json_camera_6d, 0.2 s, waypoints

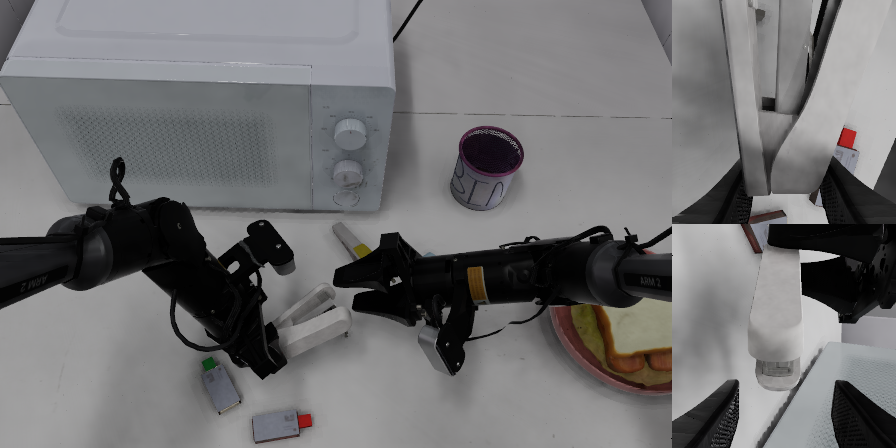R 22 76 672, -90 13 41, -40 -61 -68, 50. L -79 144 674, 40 62 68, 48 49 -73, 37. Camera 708, 2 -56 -83
{"right": {"position": [0.022, 0.076, 0.672], "rotation": [-0.164, 0.782, -0.601, -0.399, -0.610, -0.685], "gripper": 0.050}, "left": {"position": [-0.079, 0.144, 0.674], "rotation": [0.783, -0.614, 0.105, 0.480, 0.488, -0.729], "gripper": 0.037}}

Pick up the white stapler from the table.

{"right": {"position": [0.023, 0.080, 0.672], "rotation": [-0.159, 0.771, -0.617, -0.396, -0.622, -0.675], "gripper": 0.050}, "left": {"position": [-0.078, 0.143, 0.673], "rotation": [0.783, -0.613, 0.104, 0.482, 0.493, -0.724], "gripper": 0.025}}
